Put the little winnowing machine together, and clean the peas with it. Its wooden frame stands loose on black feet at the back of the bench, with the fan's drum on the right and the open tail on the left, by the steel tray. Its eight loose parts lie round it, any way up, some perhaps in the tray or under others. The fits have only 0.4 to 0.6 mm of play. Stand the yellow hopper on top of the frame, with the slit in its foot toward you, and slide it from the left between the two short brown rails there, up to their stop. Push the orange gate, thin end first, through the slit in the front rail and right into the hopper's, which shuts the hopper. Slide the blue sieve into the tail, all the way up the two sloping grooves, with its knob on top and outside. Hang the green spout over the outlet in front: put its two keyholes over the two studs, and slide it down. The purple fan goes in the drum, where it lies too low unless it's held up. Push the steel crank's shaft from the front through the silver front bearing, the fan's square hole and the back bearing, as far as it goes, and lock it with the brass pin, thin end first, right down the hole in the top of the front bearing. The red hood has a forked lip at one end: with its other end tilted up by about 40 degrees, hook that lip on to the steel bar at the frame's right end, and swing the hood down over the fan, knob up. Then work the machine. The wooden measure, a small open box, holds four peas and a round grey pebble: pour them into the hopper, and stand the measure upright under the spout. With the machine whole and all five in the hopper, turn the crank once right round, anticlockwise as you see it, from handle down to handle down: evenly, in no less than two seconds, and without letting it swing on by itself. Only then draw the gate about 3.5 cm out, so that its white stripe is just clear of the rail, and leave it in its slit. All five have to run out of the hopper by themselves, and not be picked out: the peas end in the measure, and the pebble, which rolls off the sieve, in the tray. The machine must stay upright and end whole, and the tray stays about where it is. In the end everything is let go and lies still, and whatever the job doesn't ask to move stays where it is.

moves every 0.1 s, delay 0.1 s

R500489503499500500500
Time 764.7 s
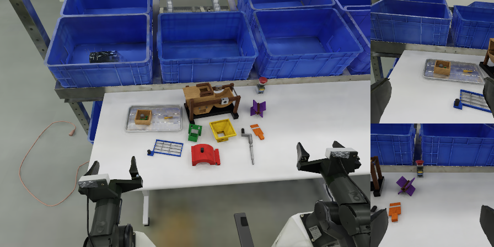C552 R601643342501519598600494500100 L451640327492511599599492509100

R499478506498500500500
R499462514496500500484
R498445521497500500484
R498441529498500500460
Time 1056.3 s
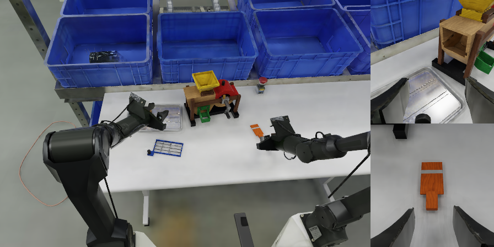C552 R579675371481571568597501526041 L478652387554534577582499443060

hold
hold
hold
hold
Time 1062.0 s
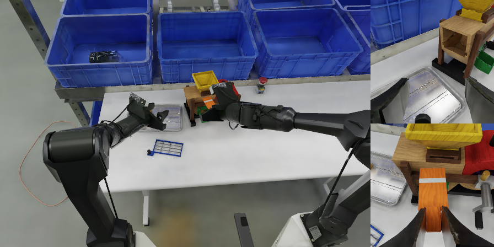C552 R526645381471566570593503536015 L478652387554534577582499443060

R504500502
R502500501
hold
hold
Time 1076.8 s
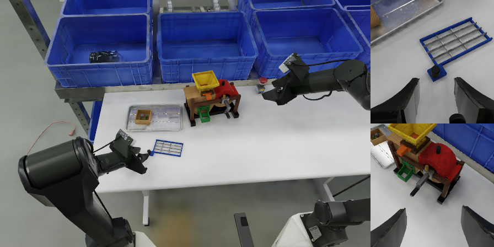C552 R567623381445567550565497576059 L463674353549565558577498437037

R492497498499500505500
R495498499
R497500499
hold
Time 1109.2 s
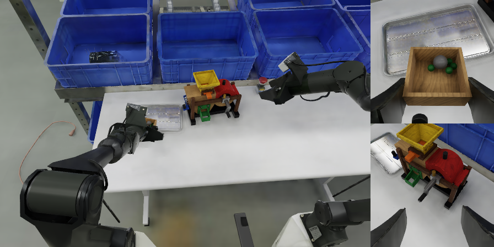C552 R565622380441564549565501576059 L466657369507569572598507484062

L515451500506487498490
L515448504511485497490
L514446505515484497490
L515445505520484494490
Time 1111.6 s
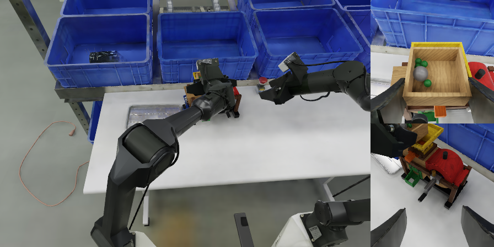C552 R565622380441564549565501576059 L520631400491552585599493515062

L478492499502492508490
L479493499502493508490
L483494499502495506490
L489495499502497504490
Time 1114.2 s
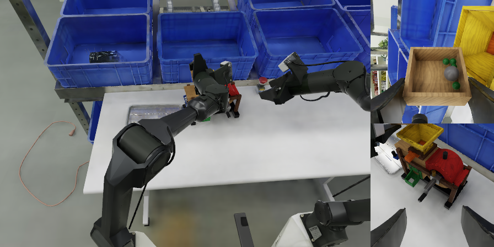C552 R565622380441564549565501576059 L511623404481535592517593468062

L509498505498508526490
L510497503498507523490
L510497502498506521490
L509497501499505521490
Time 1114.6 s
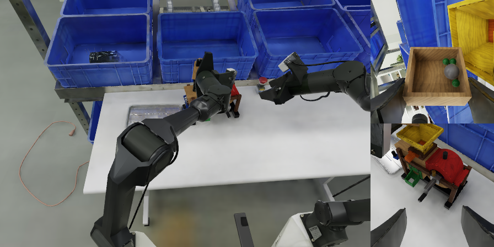C552 R565622380441564549565501576059 L513622406481532593485593465062

L508497501499505520490
L507497501499504519490
L507497501499504519490
L507497501499503519490
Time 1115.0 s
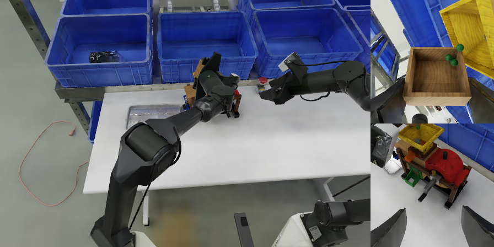C552 R565622380441564549565501576059 L516622407482529594463586466062

L507498501499503518490
L507498500499503516490
L504498500499501511490
L502498500500500506490
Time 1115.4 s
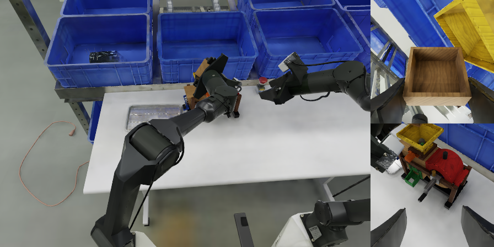C552 R565622380441564549565501576059 L518621407482528594445577467062

hold
hold
hold
hold
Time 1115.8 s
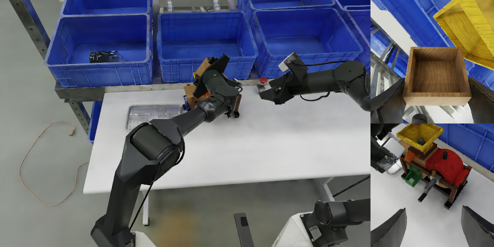C552 R565622380441564549565501576059 L518621407482527594443575467062

hold
hold
hold
hold
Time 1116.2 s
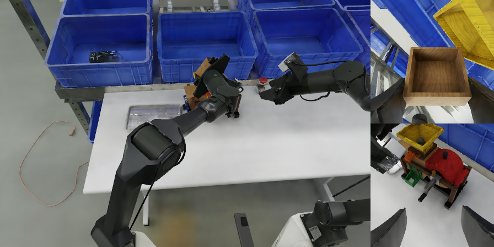C552 R565622380441564549565501576059 L518621407481527594443575467062

hold
L498500499501498492490
L496500497501496484490
L493501495502492469490
L490502493503489457490
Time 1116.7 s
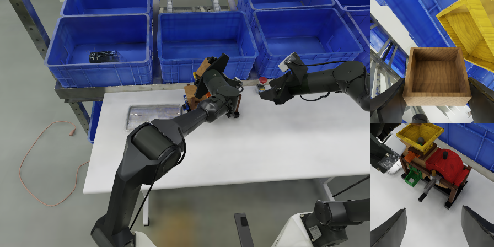C552 R565622380441564549565501576059 L518621407481527594450580467062

L486502489503485449490
L485502487504483446490
L489502485503485451490
L491502483502486456490
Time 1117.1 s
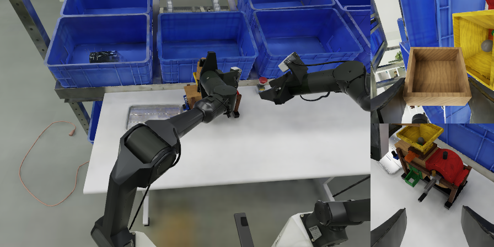C552 R565622380441564549565501576059 L515621403480532593501595468062

L499507481497492463490
L506511479492497467490
L514506472487507466490
L520500466484514464490
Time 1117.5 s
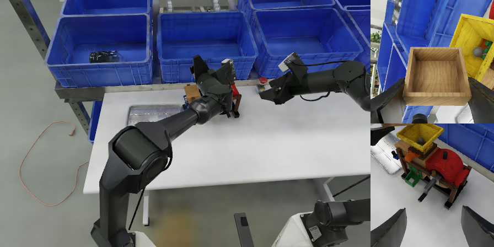C552 R565622380441564549565501576059 L513621397484541590540586468062

L518485461487518459490
L513474459489519456490
L508468463494516452490
L508464468498514449490
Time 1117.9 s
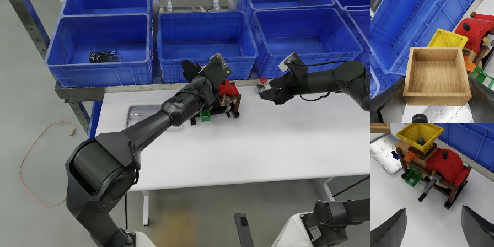C552 R565622380441564549565501576059 L515616384515554583565558451062

L506467479503508448490
L504468488506504447490
L500474495507496448490
L494478500508490449490
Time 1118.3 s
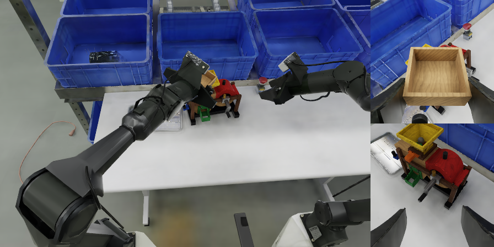C552 R565622380441564549565501576059 L513609375542543580581522446062

L491483503507485453490
L490485507507485466490
L483489508506479469490
L488502505503478474490
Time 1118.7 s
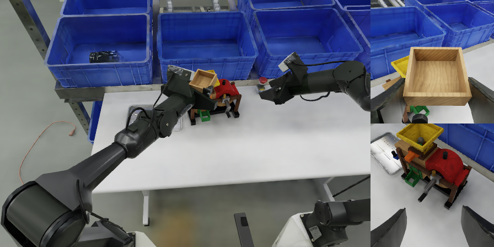C552 R565622380441564549565501576059 L513609371549525584587489452062

L493516502499478479490
L495532506495478487490
L495546511492479495490
L493563517490477503490
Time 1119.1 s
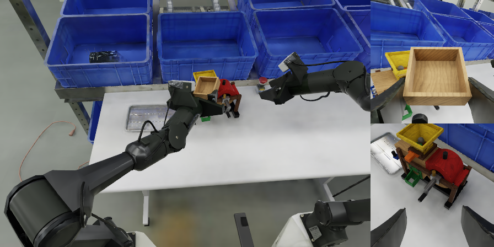C552 R565622380441564549565501576059 L517614368543520588589472463062

L493575519488476508490
L492583519488475512490
L493584518489474515490
L495579517491475516490
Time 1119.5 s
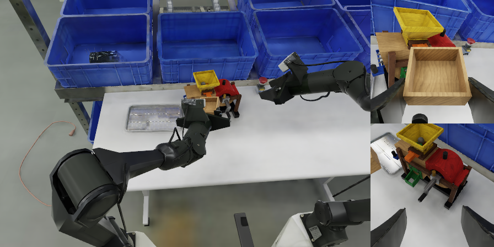C552 R565622380441564549565501576059 L521638370527537589595475481062

L496575515493476517490
L495566513495478516490
L495558511497480515490
L495545511500485512490
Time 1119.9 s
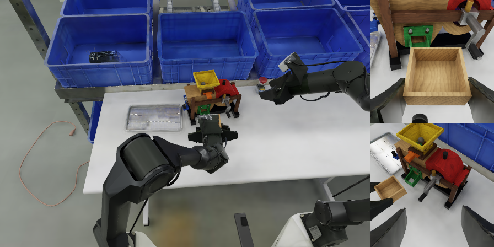C552 R565622380441564549565501576059 L526663373508550587599488498062

L495535512502488509490
L487524511503490507490
L479517511504490506490
L476507509504490505490
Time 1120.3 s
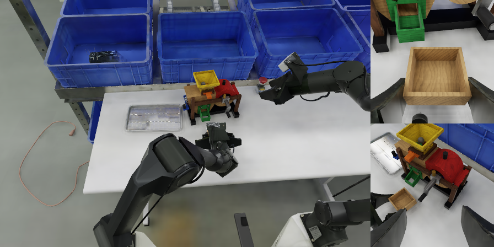C552 R565622380441564549565501576059 L530676375501553585600494502062

L477499508505490505490
L478495507506491504490
L477494507506491504490
L476495507505490504490
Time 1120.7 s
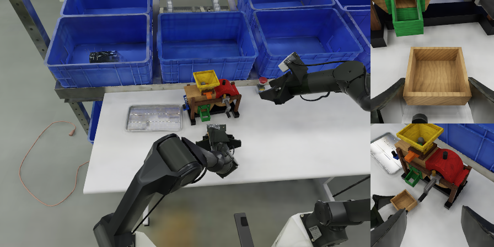C552 R565622380441564549565501576059 L531678375501553585600495502062

L476495506505490505490
L478495505505492505490
L482495504504493504490
L487496503503495503490
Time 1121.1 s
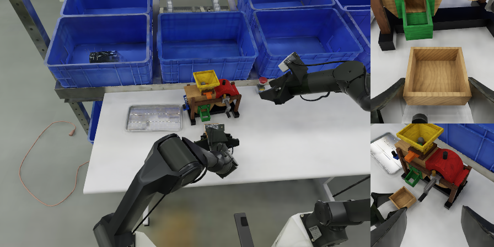C552 R565622380441564549565501576059 L528678376496551586600497506062

L492498501501497502490
L496500500
hold
hold
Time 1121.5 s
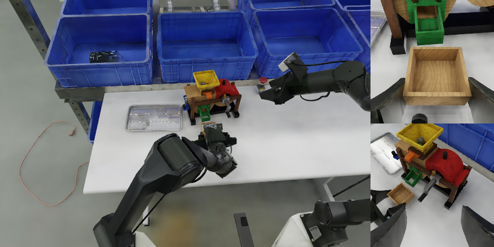C552 R565622380441564549565501576059 L525677377492549587599498510062

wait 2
L500503502
L500506503
L499508505500499500490
L500506507
L501503512501498499490
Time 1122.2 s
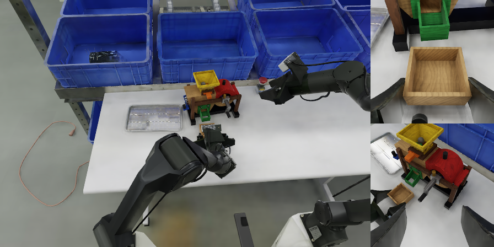C552 R565622380441564549565501576059 L524680377490550586599500511062

L502499517502498498490
L501498521502498499490
L500498523501498499490
L500498523501498500490
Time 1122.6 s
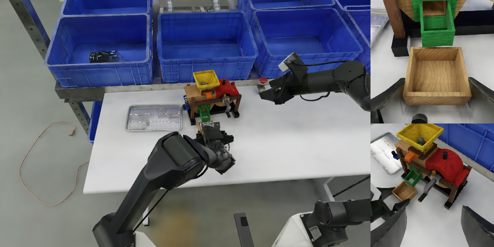C552 R565622380441564549565501576059 L523680382488549586599500514062

L500498522500498499490
L501499517
L502500513
L504501509
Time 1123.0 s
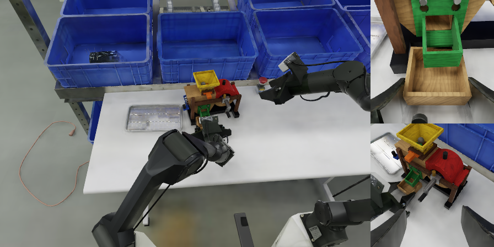C552 R565622380441564549565501576059 L521680389484548586598501517062

L505501507
L506502504
L506502503
L506502502
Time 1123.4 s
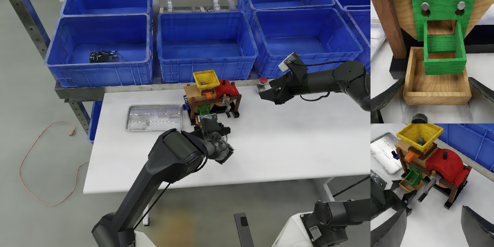C552 R565622380441564549565501576059 L520680390484548586598500518062

L506502501
L506502501
L506502501
L506502501
L505502500
L505502499
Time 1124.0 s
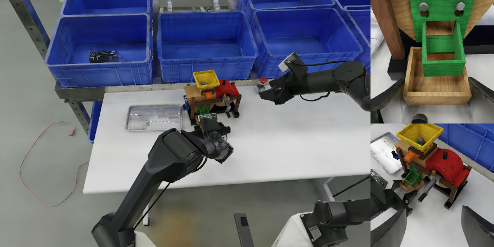C552 R565622380441564549565501576059 L521680391485549586598499518062

L504501499
L502501499
L501502500
hold
L501501500500500500514
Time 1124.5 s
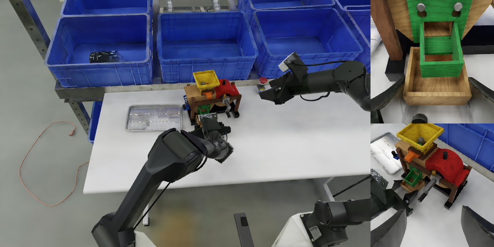C552 R565622380441564549565501576059 L521680391485549586599499517062

L500501499500500500512
L500501500500500500508
L498494501
L498494501
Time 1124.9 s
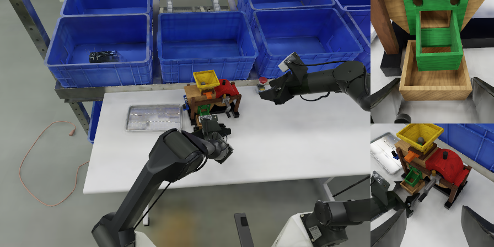C552 R565622380441564549565501576059 L522683391486550585599499516073

L498494501
L500489491
L501485481
L506481476502501498500
L510481475501503496500
L516480479499512489500
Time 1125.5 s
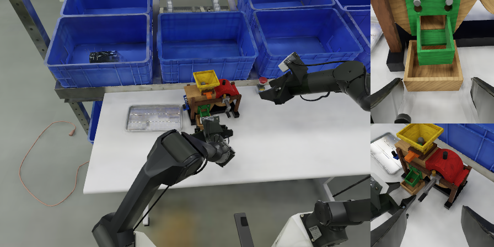C552 R565622380441564549565501576059 L523679386488549586599499514073

L521480482497520484500
L514477480492526479500
L504474476488527478500
L486470479484522480500
